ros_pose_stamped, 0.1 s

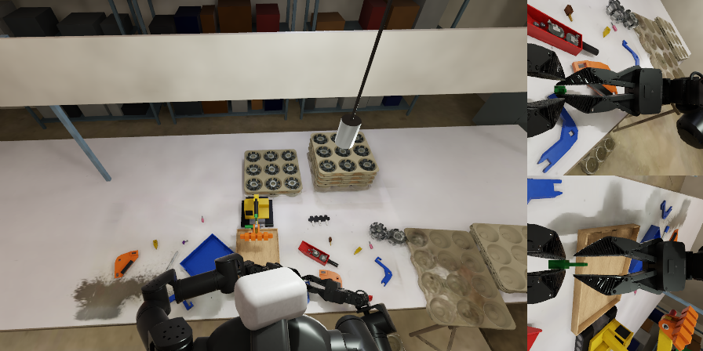R 308 -176 76, 47 80 -38, 86 -30 42, 12. L 307 -153 96, -5 -85 -53, -86 30 -41, 22. Camera -57 16 1258, 64 -3 -77, -5 -100 0
right_pose: {position: {x: 0.3078, y: -0.1759, z: 0.0759}, orientation: {x: -0.605, y: -0.571, z: -0.532, w: 0.156}}
right_gripper: {position: 0.0117}
left_pose: {position: {x: 0.3074, y: -0.1527, z: 0.0962}, orientation: {x: 0.423, y: -0.764, z: 0.412, w: 0.259}}
left_gripper: {position: 0.0220}

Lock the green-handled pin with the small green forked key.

right_pose: {position: {x: 0.3075, y: -0.1757, z: 0.0757}, orientation: {x: -0.605, y: -0.571, z: -0.532, w: 0.156}}
right_gripper: {position: 0.0000}
left_pose: {position: {x: 0.3061, y: -0.1535, z: 0.0946}, orientation: {x: 0.424, y: -0.764, z: 0.410, w: 0.259}}
left_gripper: {position: 0.0179}
